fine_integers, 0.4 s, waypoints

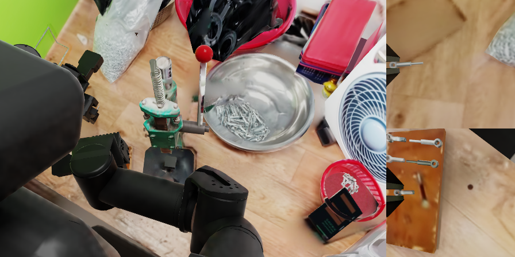R 246 105 31, 11 1 -99, 79 60 9, 9. L 342 267 42, 13 1 -99, 8 -100 0, 9. Camera 58 -206 947, 38 20 -90, 46 -89 0
24628,10499,3109,13638,27285,901,878,34166,26667,4168,-31240,-1291,-2068,886

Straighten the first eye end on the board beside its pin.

24753,10520,4295,13579,27270,1006,0,34155,26669,4163,-31235,-1283,-2073,0
